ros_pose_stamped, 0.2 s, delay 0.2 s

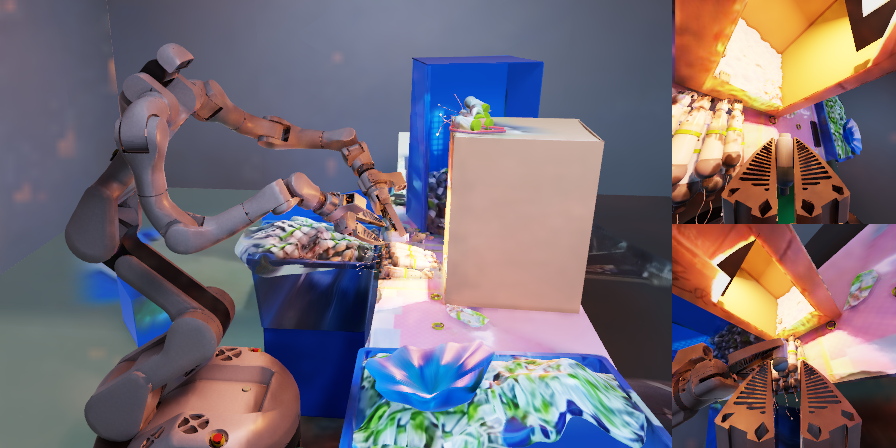R 586 67 175, 69 48 -54, -2 -74 -67, 50. L 653 109 156, 47 -66 -59, -6 -69 73, 30. Camera 637 -1707 850, -10 93 -34, 99 10 0
right_pose: {position: {x: 0.5863, y: 0.0670, z: 0.1749}, orientation: {x: -0.867, y: 0.143, z: -0.344, w: 0.332}}
right_gripper: {position: 0.0497}
left_pose: {position: {x: 0.6532, y: 0.1091, z: 0.1558}, orientation: {x: 0.888, y: 0.069, z: 0.235, w: 0.390}}
left_gripper: {position: 0.0305}

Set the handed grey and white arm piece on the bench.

right_pose: {position: {x: 0.5880, y: 0.0785, z: 0.1706}, orientation: {x: -0.862, y: 0.150, z: -0.339, w: 0.347}}
right_gripper: {position: 0.0517}
left_pose: {position: {x: 0.6528, y: 0.1067, z: 0.1566}, orientation: {x: 0.887, y: 0.069, z: 0.234, w: 0.392}}
left_gripper: {position: 0.0281}
